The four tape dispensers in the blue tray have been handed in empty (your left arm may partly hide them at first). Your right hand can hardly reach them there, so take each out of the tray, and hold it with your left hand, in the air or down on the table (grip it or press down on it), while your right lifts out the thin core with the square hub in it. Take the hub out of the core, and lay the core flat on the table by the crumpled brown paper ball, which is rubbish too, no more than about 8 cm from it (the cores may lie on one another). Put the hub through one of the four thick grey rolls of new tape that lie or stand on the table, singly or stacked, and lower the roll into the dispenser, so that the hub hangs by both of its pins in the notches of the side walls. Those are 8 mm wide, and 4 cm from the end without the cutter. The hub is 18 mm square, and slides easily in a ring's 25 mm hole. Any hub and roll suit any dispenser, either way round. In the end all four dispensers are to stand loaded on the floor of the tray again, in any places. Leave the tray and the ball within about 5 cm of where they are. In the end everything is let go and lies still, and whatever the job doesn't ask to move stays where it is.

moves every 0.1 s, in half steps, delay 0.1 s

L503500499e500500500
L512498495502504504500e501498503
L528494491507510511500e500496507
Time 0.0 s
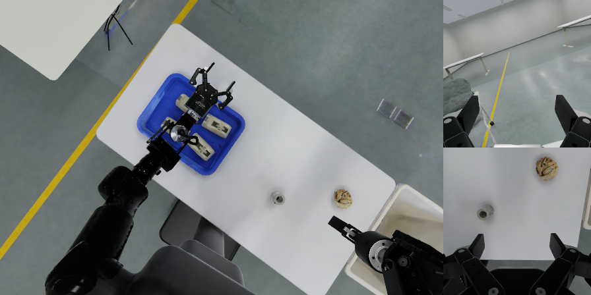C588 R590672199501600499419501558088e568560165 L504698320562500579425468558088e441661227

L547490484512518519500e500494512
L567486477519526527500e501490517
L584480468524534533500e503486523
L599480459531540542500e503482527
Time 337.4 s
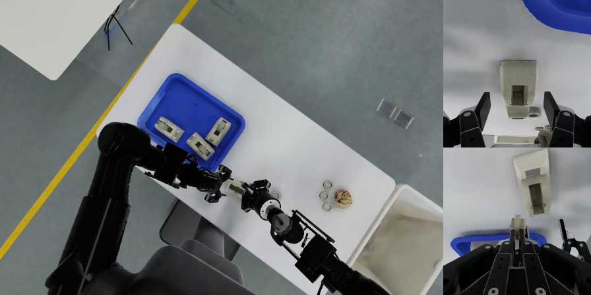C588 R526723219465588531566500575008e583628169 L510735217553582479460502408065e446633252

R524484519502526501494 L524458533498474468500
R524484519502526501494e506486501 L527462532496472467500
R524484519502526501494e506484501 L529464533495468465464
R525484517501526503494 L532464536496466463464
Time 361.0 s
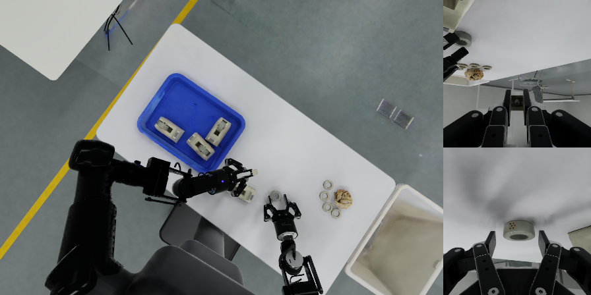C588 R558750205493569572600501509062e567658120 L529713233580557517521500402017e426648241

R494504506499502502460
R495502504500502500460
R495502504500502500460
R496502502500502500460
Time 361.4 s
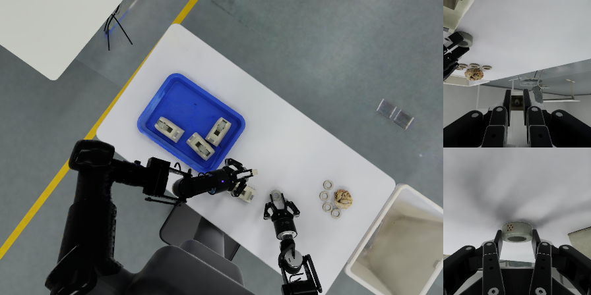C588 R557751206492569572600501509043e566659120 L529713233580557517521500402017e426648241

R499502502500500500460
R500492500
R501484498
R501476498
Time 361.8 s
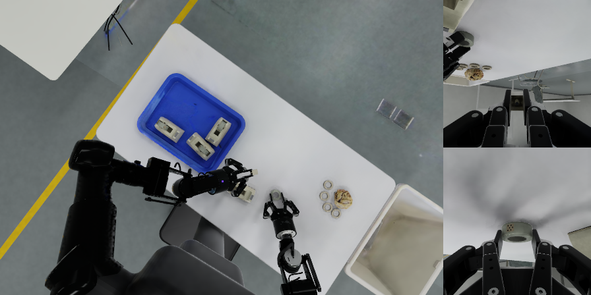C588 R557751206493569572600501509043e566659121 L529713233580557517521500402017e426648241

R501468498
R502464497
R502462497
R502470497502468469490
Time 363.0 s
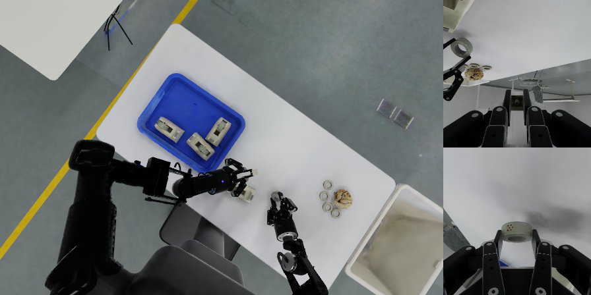C588 R559745207492572569549443566043e577652126 L529713233580557517521500402017e426648241

R505490503517354359490
R505490503517354359490
R506492501517354359490
R506490501517354359490
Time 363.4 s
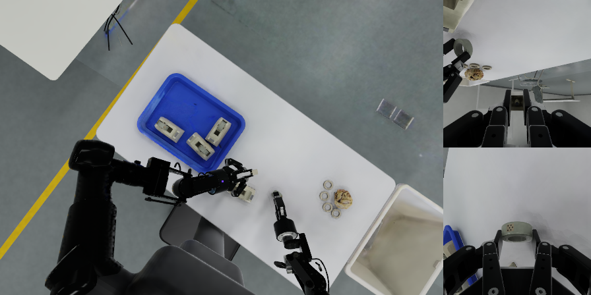C588 R560743209492574567463435567043e583647136 L529713233580557517521500402017e426648241

R504488505517354359490
R505488503513386384490e509470571
R506488501510418408490e502482548
R507488500509446431490
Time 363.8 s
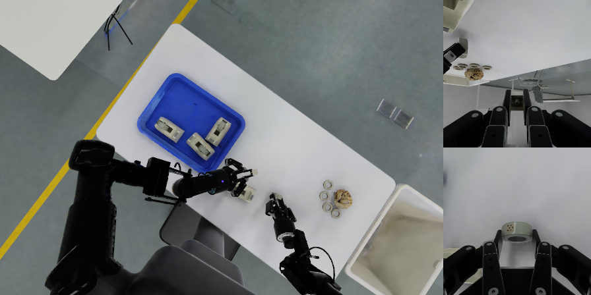C588 R558742209494575566415462535043e585644145 L529713233580557517521500402017e426648241

R504490498506466443490
R503492495504476451490
R501494494503484455490e488514500
R502500492502488462490e486520489
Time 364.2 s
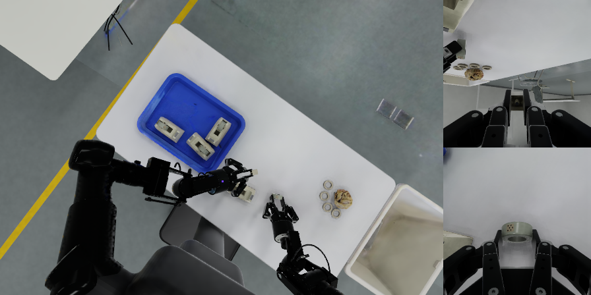C588 R558741209502574568403486518043e584644148 L529713233580557517521500402017e426648241

R502504492501492468490
R501514491500496477490
R500520493500498484490
R501522494500498488490e480528474
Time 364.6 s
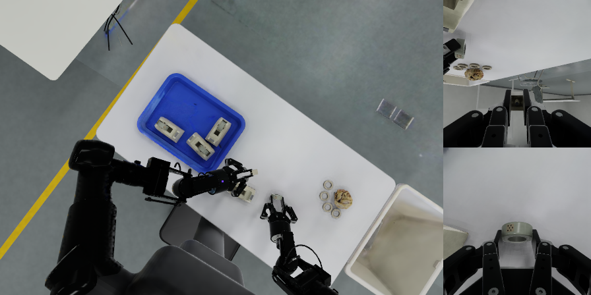C588 R557742209507573568401496515043e582646147 L529713233580557517521500402017e426648241

R503524495500500493490e482526471
R503518495
R503514495
R501510494
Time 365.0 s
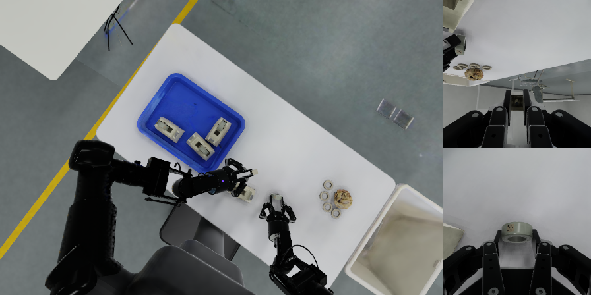C588 R557744209510572568401499515043e580648145 L529713233580557517521500402017e426648241

R501506494
R501506494498500499521
R502506492498500499521
R502506492498500499517
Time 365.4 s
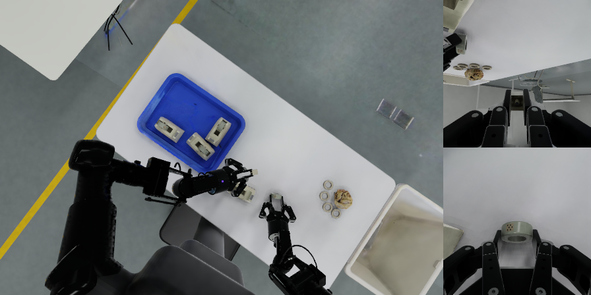C588 R557745209510572569401500515052e579649144 L529713233580557517521500402017e426648241

R502502497
hold
hold
hold
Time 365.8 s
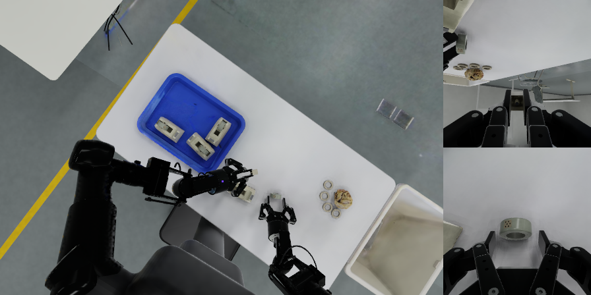C588 R557745208510572568401500514062e580649143 L529713233580557517521500402017e426648241

R500490496
R501480491
R499470486
R500464484
R499460486e526482469
R499458486e524482463
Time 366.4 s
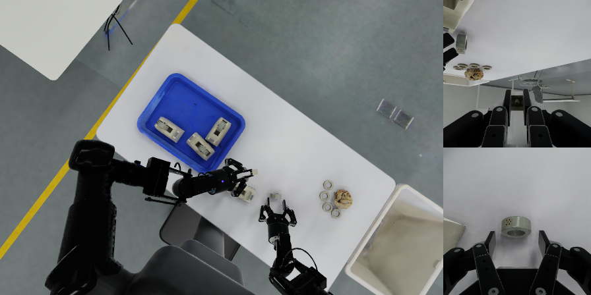C588 R557742206510573568401500514062e581648142 L529713233580557517521500402017e426648241

R501454491
R501454491
R501452494
R500452496
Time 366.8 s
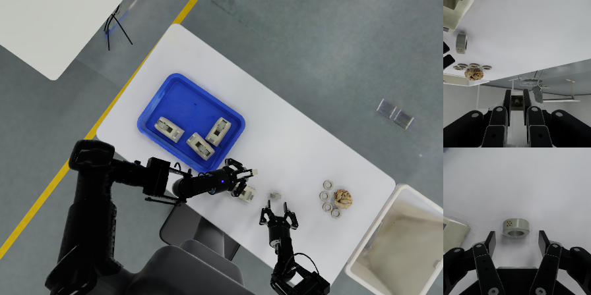C588 R557737205510573568401500514062e584646139 L529713233580557517521500402017e426648241

R501450498e520480466
R502448501e519482465
R501458503
R500472500
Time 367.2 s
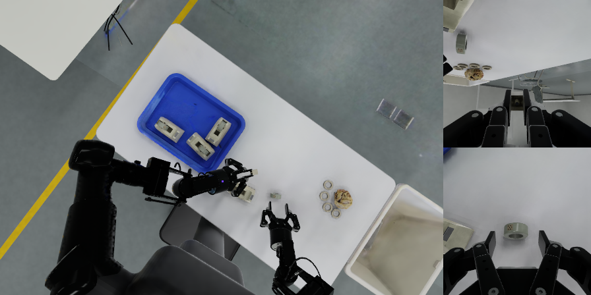C588 R557733204510572568401500514062e586644136 L529713233580557517521500402017e426648241

R500482500
R500488500
R500492500
R500494500
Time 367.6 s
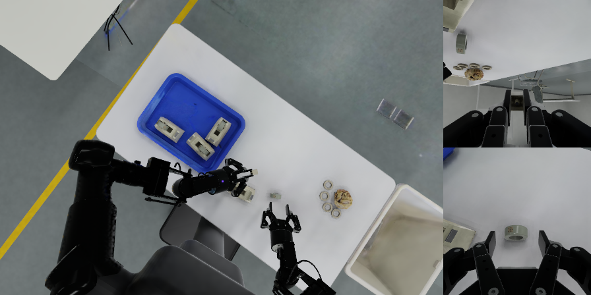C588 R557730204510572568401500514062e587643134 L529713233580557517521500402017e426648241

hold
hold
hold
hold
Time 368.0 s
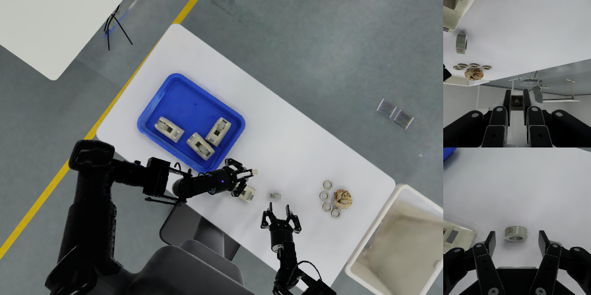C588 R557730204510572568401500515062e587643134 L529713233580557517521500402017e426648241

hold
R503504499e501500503
R507506500497502501500e501498503
R514510499495508501500e501498505
R524514498492512502500e503496511
R534518497488518505500e503494514
R541522497485524505500e505494519
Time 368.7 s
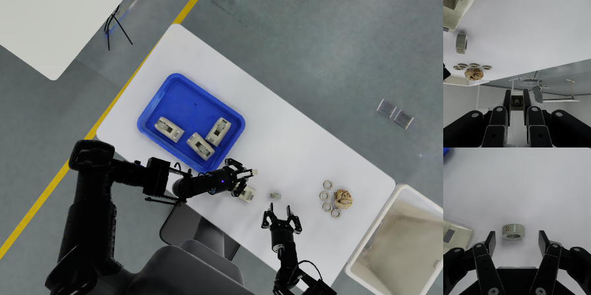C588 R558731204512574567402500517062e587643134 L529713233580557517521500402017e426648241

R550526495482530508500e505492524
R556530492479536508500e505490526
R562530490478540510500e506490529
R564532487474546512500e506488534
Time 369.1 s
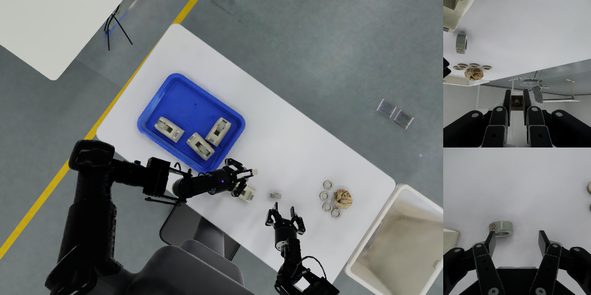C588 R564734203516579560404499528062e588642136 L529713233580557517521500402017e426648241

R566530483473550514500e506486536
R562528481472554516500e505484538
R559526479473558519500e506482541
R552522480472562520500e506480541
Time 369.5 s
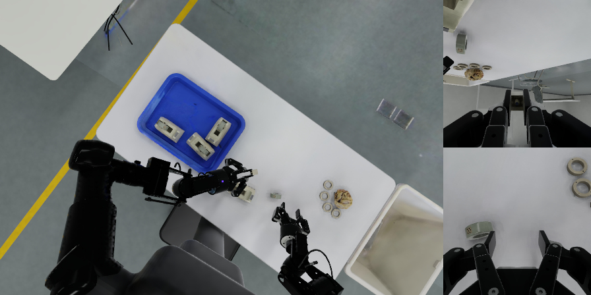C588 R572738200522585547411498546062e588640140 L529713233580557517521500402017e426648241

R545518480472564523500e505478543
R535512481473566526500e506476545
R525506485474568529500e506474545
R514500488474570531500e506472545
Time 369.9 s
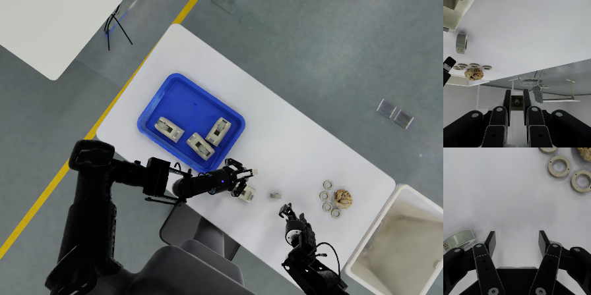C588 R578741197524592531425497566062e589638144 L529713233580557517521500402017e426648241

R502494492475570534500e504472544
R489488498477570535500e503470546
R477482507479570536500e501470545
R469476514482570538500e501470545
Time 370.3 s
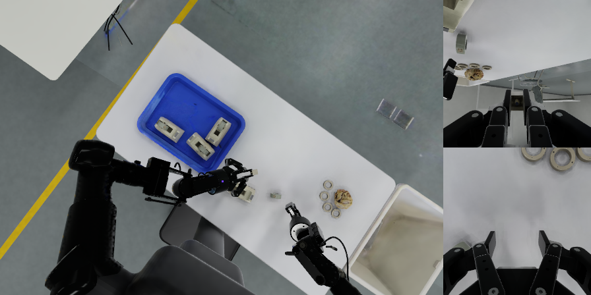C588 R579741194518598513449498586062e590634149 L529713233580557517521500402017e426648241

R461472523484568539500e501470542
R454466531486566538500e500470539
R447462538488562539500e500470539
R444456543491558539500e499470537
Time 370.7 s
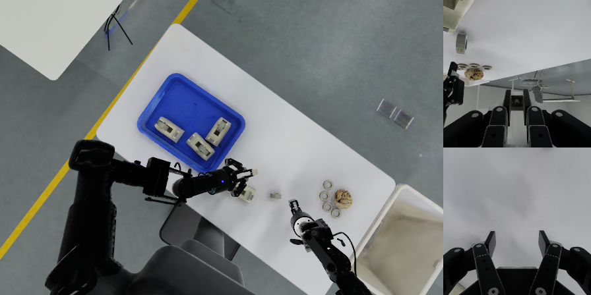C588 R576739195505600503474498597062e590631154 L529713233580557517521500402017e426648241

R444454548492554537500e498470534
R443452552495550536500e498472531
R445452553496546535500e499474530
R448454553498542531500e498476527
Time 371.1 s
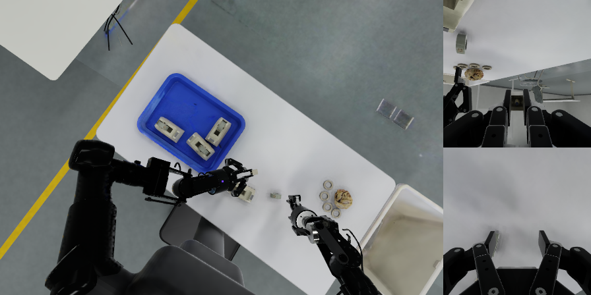C588 R570736197493600500492500600062e590629157 L529713233580557517521500402017e426648241

R453456551498536527500e497478524
R460460548500532523500e497480521
R468466542500526519500e497484517
R475472534501518514500e499488513
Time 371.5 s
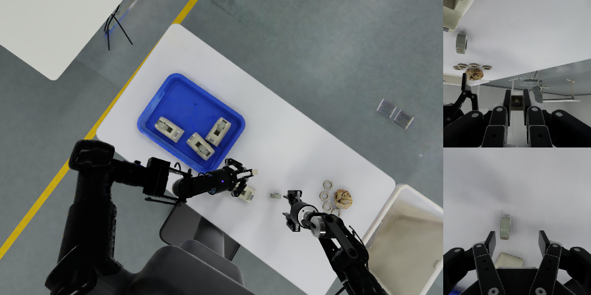C588 R565732201482598500507501600062e590626159 L529713233580557517521500402017e426648241

R485480526501512510500e498492511
R490486520501508505500
R494490518501504503500
R496492514
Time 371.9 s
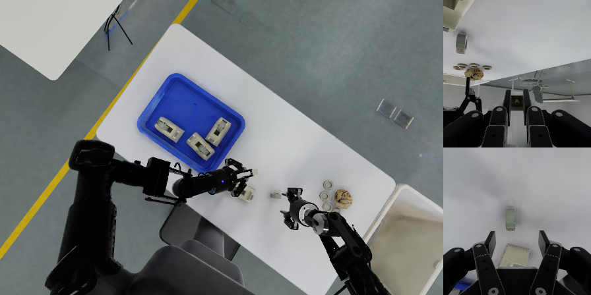C588 R562730203477597501513502599062e590625160 L529713233580557517521500402017e426648241

R498494511
R499496509
R501498505
R502500504
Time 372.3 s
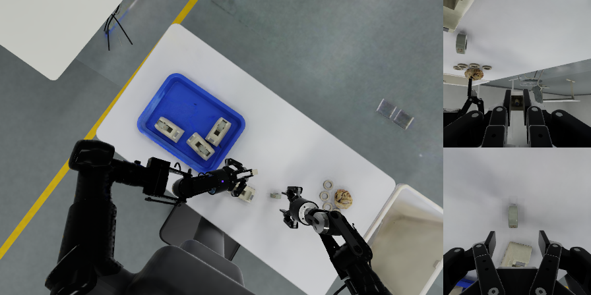C588 R562729205477597501514502599062e589625161 L529713233580557517521500402017e426648241

hold
hold
hold
hold
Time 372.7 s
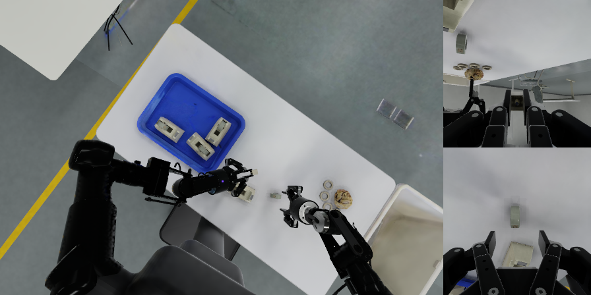C588 R562729205477597502513501599062e589625161 L529713233580557517521500402017e426648241

hold
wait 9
R497510501500500500478
R495520501500500500478
R492530505502500501486
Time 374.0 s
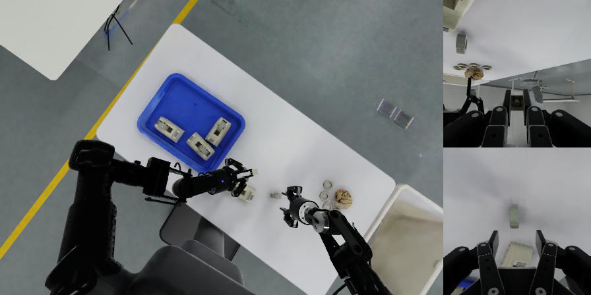C588 R562729205477597501513502599048e589625161 L529713233580557517521500402017e426648241

R490538508e478508529
R489542510e474508536
R489542510
R494530515
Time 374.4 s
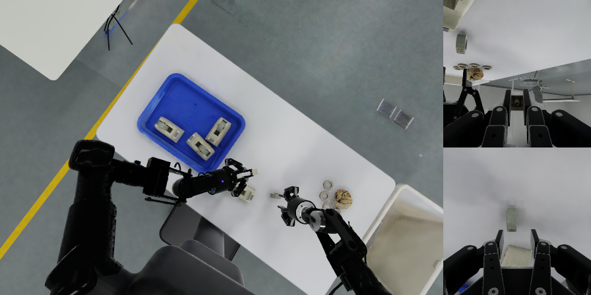C588 R561734204477597501513502599041e587627163 L529713233580557517521500402017e426648241

R494528515
R494528515501498498500e472502535
R494528515e472502535
R493528512
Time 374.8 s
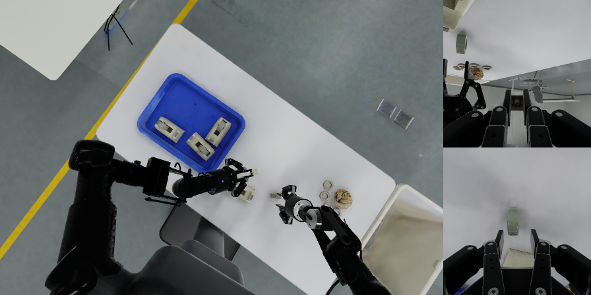C588 R560737205477597501513502599041e585628166 L529713233580557517521500402017e426648241

R495524516
R496520514
R497518512
R497518510e480502523
